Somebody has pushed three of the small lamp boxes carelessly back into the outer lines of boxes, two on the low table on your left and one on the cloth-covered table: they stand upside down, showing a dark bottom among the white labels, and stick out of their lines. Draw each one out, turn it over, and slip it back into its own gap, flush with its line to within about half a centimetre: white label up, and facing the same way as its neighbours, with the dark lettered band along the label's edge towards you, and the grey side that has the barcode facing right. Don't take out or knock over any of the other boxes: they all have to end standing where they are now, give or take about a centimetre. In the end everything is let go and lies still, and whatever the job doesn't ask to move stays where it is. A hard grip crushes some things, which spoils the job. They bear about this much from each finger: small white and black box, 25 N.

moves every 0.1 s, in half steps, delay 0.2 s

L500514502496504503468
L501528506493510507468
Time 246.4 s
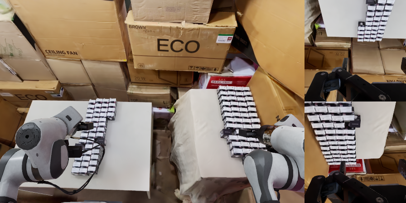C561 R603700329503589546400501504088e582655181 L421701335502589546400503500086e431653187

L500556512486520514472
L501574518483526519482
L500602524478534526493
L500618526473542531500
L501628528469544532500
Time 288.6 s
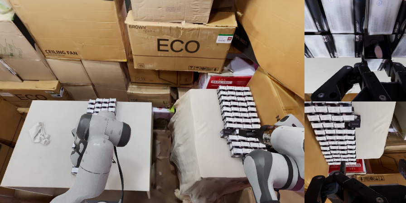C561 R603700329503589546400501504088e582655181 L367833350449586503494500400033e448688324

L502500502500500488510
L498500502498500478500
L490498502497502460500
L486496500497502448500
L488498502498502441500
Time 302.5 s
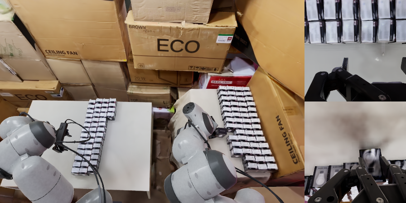C561 R593780358547588494509502600032e544649273 L364818350534594498493500400087e390663298

R482484501504498560500
R484490503506498562500
R486494502506498560500
R488502502506500560500
R488504504504500560500
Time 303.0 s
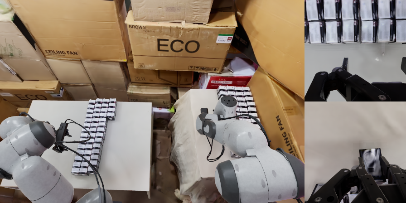C561 R590776358498600499508501600032e570636273 L364818350534594498493500400087e390663298

R491506508506498562500
R497510507506498562500
R499516506506500558500
R499518508505500554500
R497518507502498538500
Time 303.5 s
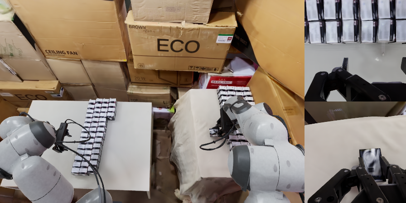C561 R589778358442581503508501600032e578640284 L364818350534594498493500400087e390663298

R501516504502498524500e480548560
R497512505501500508500e463534535
R496510503
R498508500
R499506496e493506505
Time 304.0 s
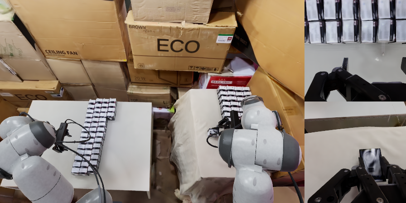C561 R589781359430571504507501600032e577648295 L364818350534594498493500400087e390663298

R499506496e493506505
R499506496
R499506496
R499506496
R499506496
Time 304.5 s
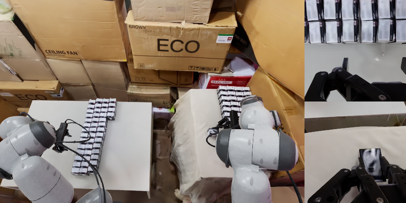C561 R589781359430571505507500600032e575648295 L364818350534594498493500400087e390663298

R499506496
R499506496498498500523
R499506496498498500523
R499504496497498492521
R501496504499500484512e465492484
R498492502498500466500e444476455
R494496499496500452500
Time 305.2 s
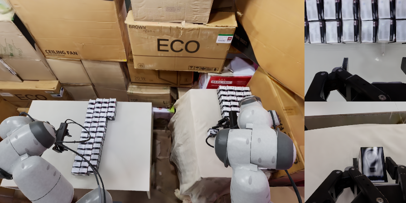C561 R590782359434575503506501600055e572648293 L364818350534594498493500400087e390663298

R494494499495502444500
R498488498495502444500
R503490495497500444500
R500492498496500442500
R499496496494502440500e381544453
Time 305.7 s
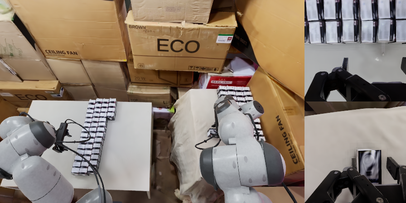C561 R589780360481598500507501600055e551647278 L364818350534594498493500400087e390663298

R502498498494502440500e365570456
R502498500494502442500
R502498500496502442500
R504498501495502444500
R500500500494502442500
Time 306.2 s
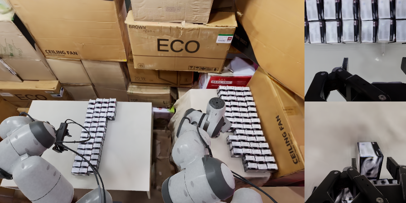C561 R589781359535594497508501600055e525664266 L364818350534594498493500400087e390663298

R498502500495502446500
R500502502498502452500
R500500502499502468500
R500500502499502480500
R500498502499502492500
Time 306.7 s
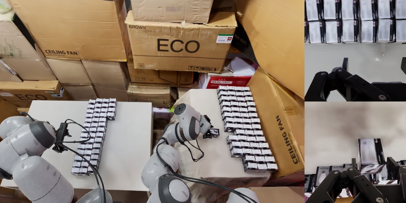C561 R589782359569573494508500600055e510685258 L364818350534594498493500400087e390663298

hold
hold
hold
hold
hold
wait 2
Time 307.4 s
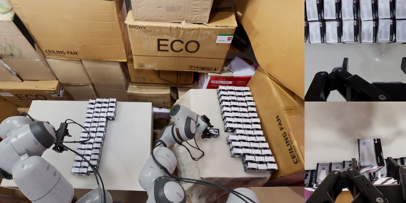C561 R589782359571570493509501600055e508689258 L364818350534594498493500400087e390663298

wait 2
R502500498500500500477
R501498496500500500477
R501498496500500500479
R502498498500500500488
hold
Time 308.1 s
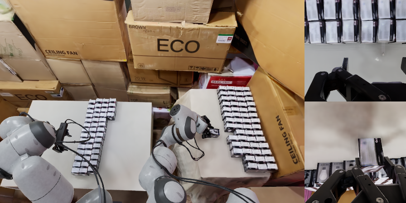C561 R589781359571570493509501600034e509689258 L364818350534594498493500400087e390663298

hold
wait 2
R500494500498498500500
R500488500
R498480500484484503500
R496474499470470503500
